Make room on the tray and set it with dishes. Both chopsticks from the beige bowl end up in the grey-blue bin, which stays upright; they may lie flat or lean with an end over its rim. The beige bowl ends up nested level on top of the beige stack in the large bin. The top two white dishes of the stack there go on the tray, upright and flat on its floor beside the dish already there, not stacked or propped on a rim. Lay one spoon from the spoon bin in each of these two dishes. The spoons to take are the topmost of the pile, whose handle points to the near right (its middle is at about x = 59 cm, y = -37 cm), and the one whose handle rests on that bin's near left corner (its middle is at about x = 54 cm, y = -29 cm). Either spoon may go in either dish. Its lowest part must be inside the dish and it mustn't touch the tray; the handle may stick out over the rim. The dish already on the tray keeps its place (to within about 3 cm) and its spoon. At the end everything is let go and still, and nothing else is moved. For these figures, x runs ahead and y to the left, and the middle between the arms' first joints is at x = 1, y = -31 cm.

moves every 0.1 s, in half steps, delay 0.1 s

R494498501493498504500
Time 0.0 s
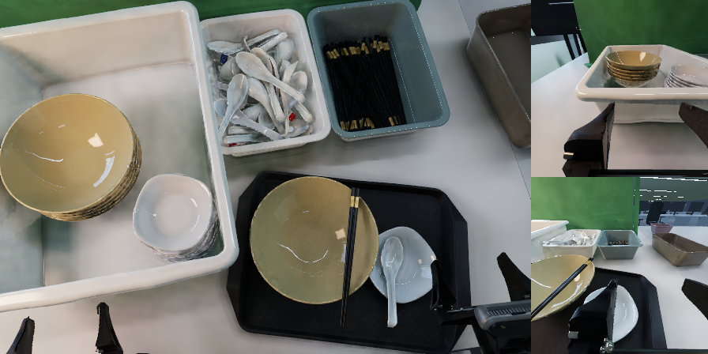C570 R579663279490527596599498511100 L427664257480524595598503520099

R488498499486494507500
R471492501465492516488
R458488502449490524488
R444484509435492523483
R432486513425496521488
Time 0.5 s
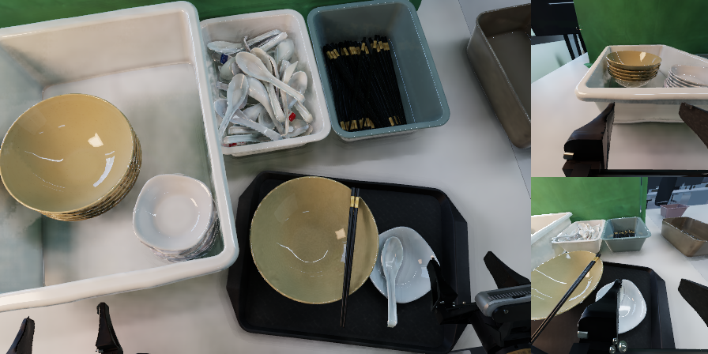C570 R574662279483545588598509515086 L427664257480524595598503520099

R427492516430504512482
R447494514452510503487
R446496522455518492494
R426498527458524484488
R401502527457526477488
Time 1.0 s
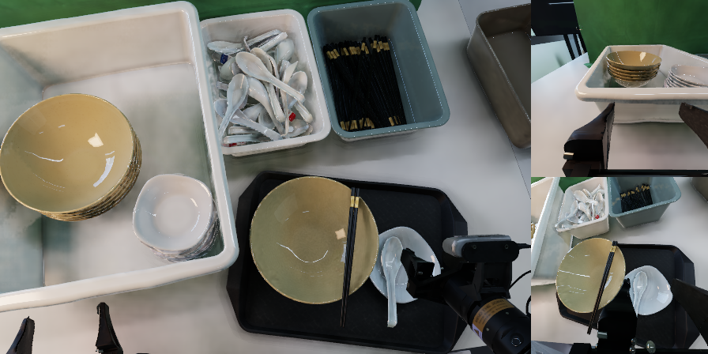C570 R562660281478574564597522509066 L427664257480524595598503520099

R393508520470530473485
R396514513480530470490
R422514507492524475492
R445510504499518480500
R477504503502510487500
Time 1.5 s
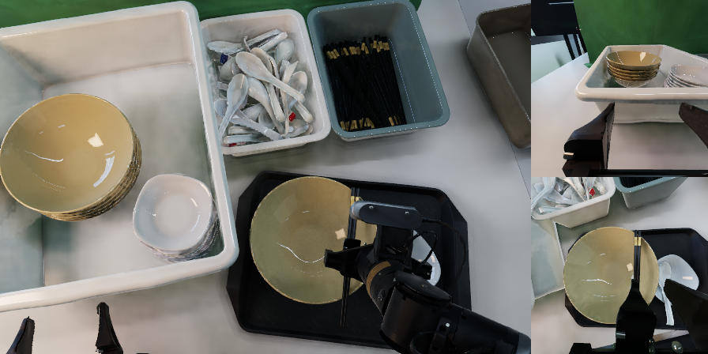C570 R538663284501589545599505488043 L427664257480524595598503520099

R496500505503506492500
R504498507503504494500
R504498507
R504498507
R504498507
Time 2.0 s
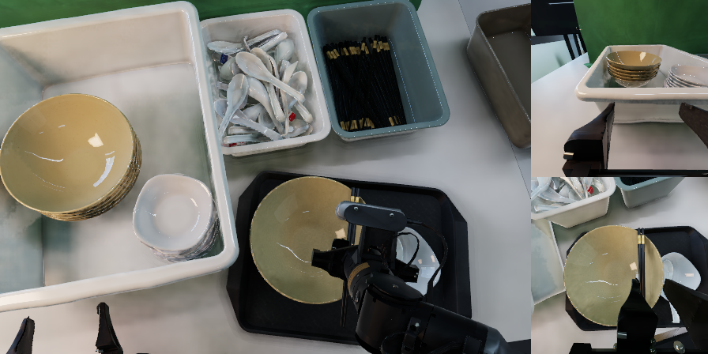C570 R536664284506589545599502484043 L427664257480524595598503520099

R503498505
R502498504
hold
hold
hold
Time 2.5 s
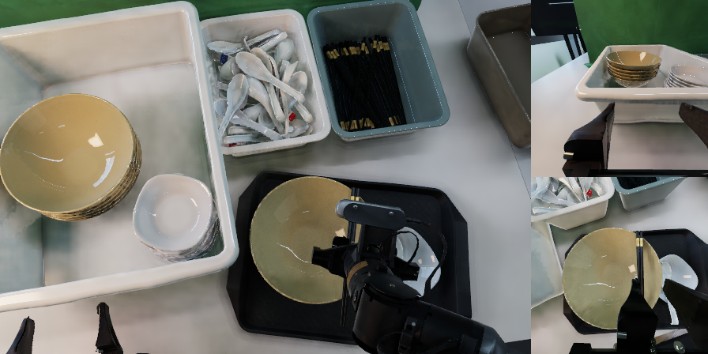C570 R536664284507588546599500484043 L427664257480524595598503520099

hold
R500514504
R501528506
R501556515500498500494
R501578524501498502494
R502572526501498502494
R501556524
R499532516
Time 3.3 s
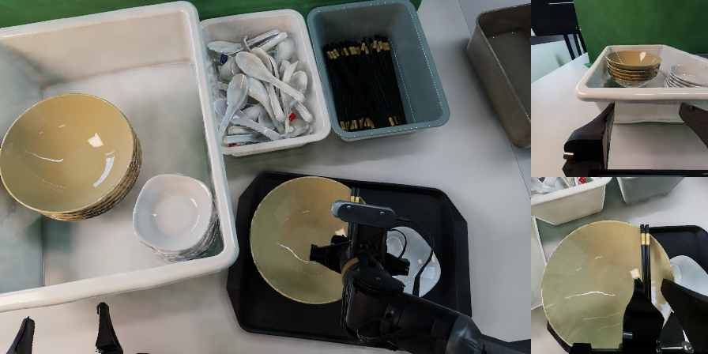C570 R537674288508588547599499485035 L427664257480524595598503520099

R500516509
R501508502499500503474
R503506501499500503474
R503506501498500501487
R504506498
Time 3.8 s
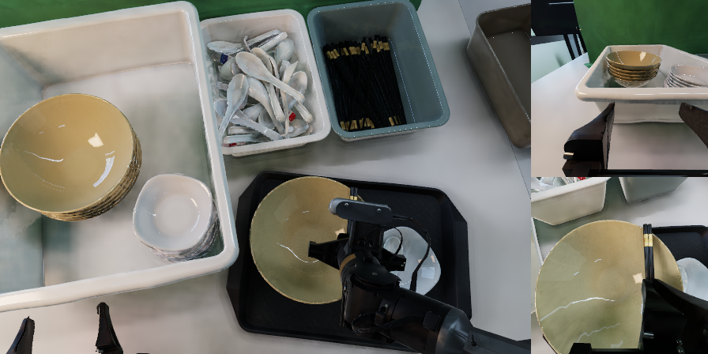C570 R537677289508588547599499485011 L427664257480524595598503520099

R504506498
R504506498
R503492501
R501480502
R502452508
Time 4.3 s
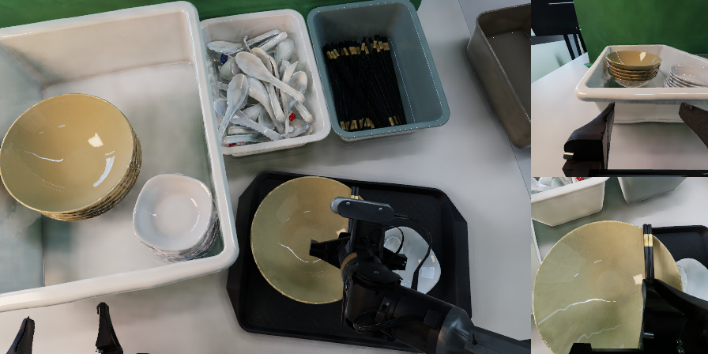C570 R537677290508588547599500485011 L427664257480524595598503520099

R499426516
R501424515
R503436510
R504460503
R502476499
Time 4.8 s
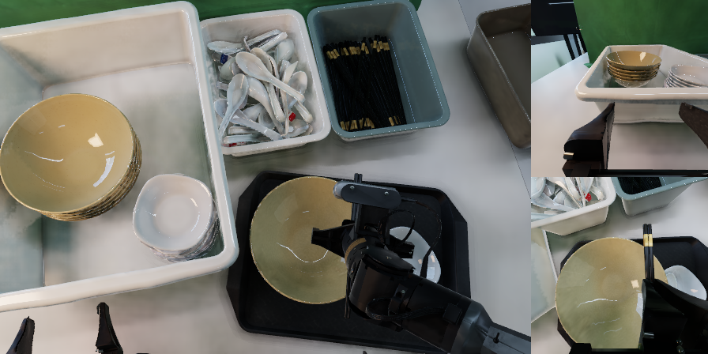C570 R537668292507588547599500485011 L427664257480524595598503520099

R502484499
R499484498
R499484498
R497484499
R497488499
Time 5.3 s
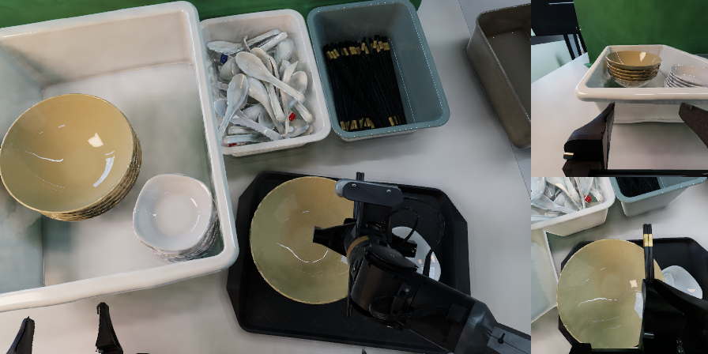C570 R537666292508588546599499485011 L427664257480524595598503520099

R500494500
hold
hold
hold
hold
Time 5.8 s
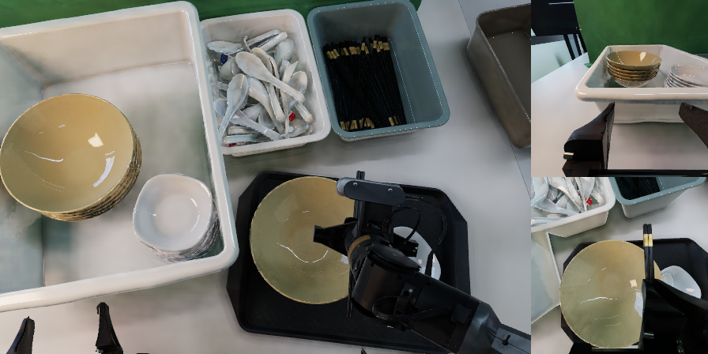C570 R537665292507588547599500485011 L427664257480524595598503520099

R502498512501498502500
R504498525503496501500
R508494559504488500500
R508492588507480501500
R511492625507472501500
R514494644509468500500
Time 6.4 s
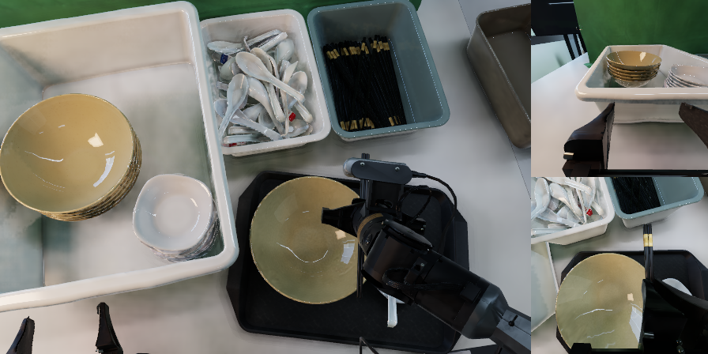C570 R541663302506587548599499490011 L427664257480524595598503520099

R515492654510466502500
R515492659512466501500
R516492661512470501500
R516492661512476501500
R516494661513482502500
